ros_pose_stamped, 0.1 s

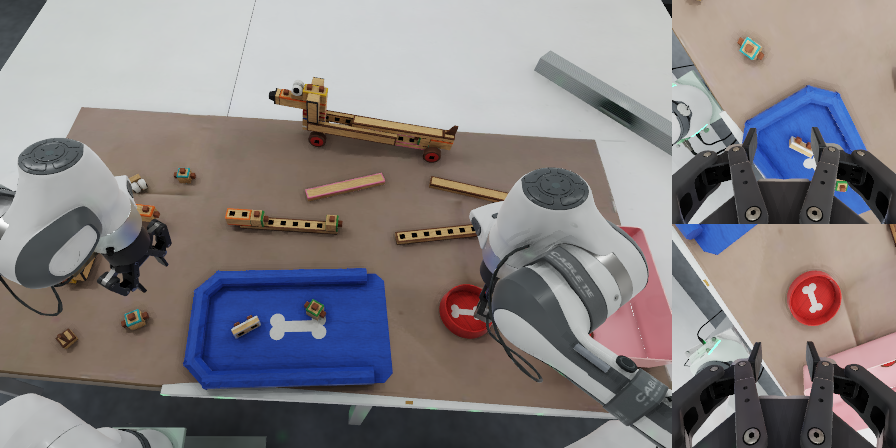R 293 -271 242, -2 -8 -100, 90 -43 2, 49. L 306 349 233, -1 0 -100, 90 -44 -1, 57. Camera 0 -1 975, 51 1 -86, 6 -100 2
right_pose: {position: {x: 0.2930, y: -0.2713, z: 0.2424}, orientation: {x: 0.845, y: 0.533, z: -0.030, w: 0.028}}
right_gripper: {position: 0.0489}
left_pose: {position: {x: 0.3055, y: 0.3493, z: 0.2326}, orientation: {x: -0.847, y: -0.531, z: 0.003, w: 0.002}}
left_gripper: {position: 0.0575}

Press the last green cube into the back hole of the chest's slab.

right_pose: {position: {x: 0.3138, y: -0.2016, z: 0.2418}, orientation: {x: 0.846, y: 0.511, z: -0.137, w: 0.073}}
right_gripper: {position: 0.0497}
left_pose: {position: {x: 0.3055, y: 0.3493, z: 0.2328}, orientation: {x: -0.848, y: -0.531, z: 0.002, w: 0.002}}
left_gripper: {position: 0.0576}
